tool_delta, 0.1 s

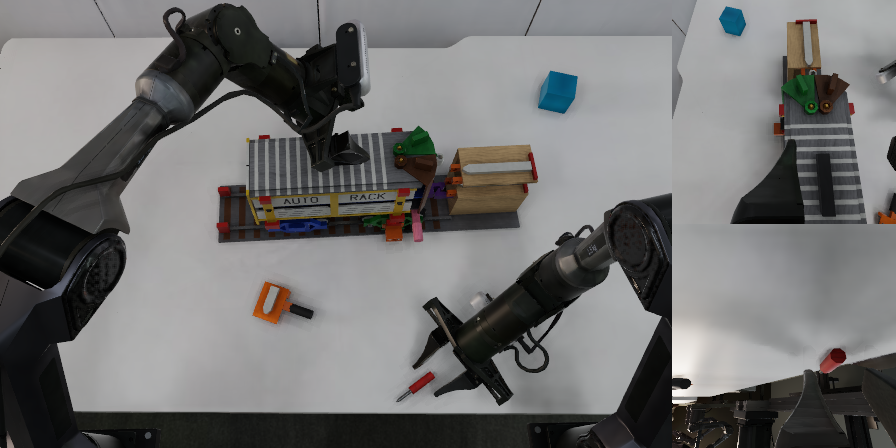R 136 815 100, -58 70 -41, 57 0 -82, 40. L 22 598 379, 64 77 3, 6 -1 -100, 73. Camera 845, -1 92 38, 100 1 0

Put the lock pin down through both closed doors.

R504500508500501500499 L500500500500500500501
